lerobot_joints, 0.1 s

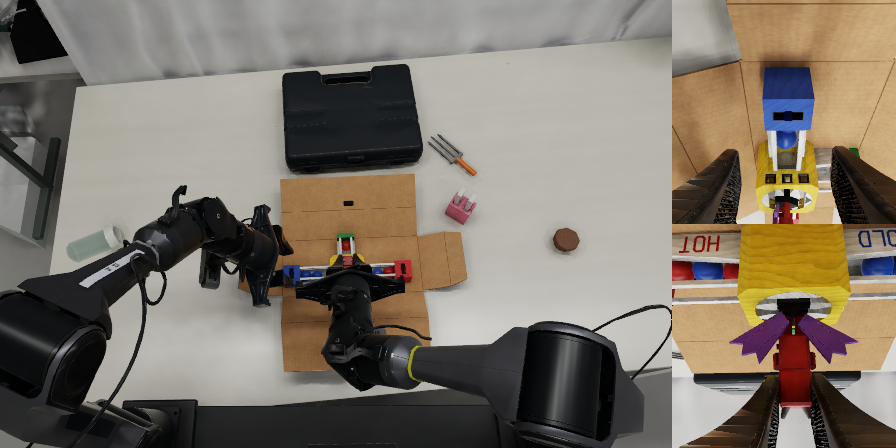R joints 70 108 -53 -72 50 -54, 253 -9 104, 77 2 -64, -3 100 -1, 16. L joints -23 99 -50 -36 41 -89, 257 97 84, 1 -42 -91, 100 4 -1, 48. Camera -2 1 868, 39 1 -92, -1 -100 -2
{"right_j1.pos": 69.7, "right_j2.pos": 107.5, "right_j3.pos": -52.7, "right_j4.pos": -72.1, "right_j5.pos": 49.9, "right_j6.pos": -53.8, "right_grip.pos": 17, "left_j1.pos": -23.3, "left_j2.pos": 99.3, "left_j3.pos": -49.9, "left_j4.pos": -35.6, "left_j5.pos": 40.6, "left_j6.pos": -89.2, "left_grip.pos": 48}

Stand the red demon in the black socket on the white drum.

{"right_j1.pos": 69.6, "right_j2.pos": 107.7, "right_j3.pos": -52.5, "right_j4.pos": -72.0, "right_j5.pos": 49.1, "right_j6.pos": -53.8, "right_grip.pos": 0, "left_j1.pos": -23.3, "left_j2.pos": 99.3, "left_j3.pos": -49.9, "left_j4.pos": -35.6, "left_j5.pos": 40.6, "left_j6.pos": -89.2, "left_grip.pos": 48}
